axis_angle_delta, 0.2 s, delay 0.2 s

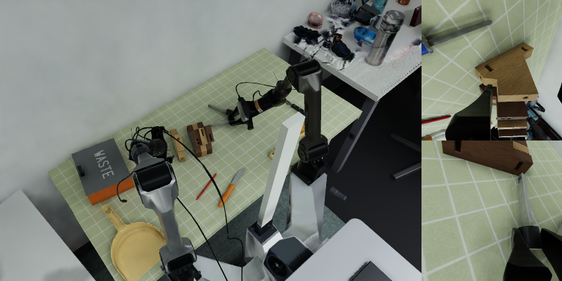R 365 -247 23, 50 57 -65, 87 -37 34, 28. L 378 71 108, 30 -63 -71, 74 -31 59, 86. Camera -321 443 1147, 47 -39 -79, -64 -77 0

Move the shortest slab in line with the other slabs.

right position: 0.0 0.0 0.0; gripper: 1.6
left position: -0.7 -1.6 0.0; rotation: -0.69 0.65 -0.33 3.9; gripper: 8.7
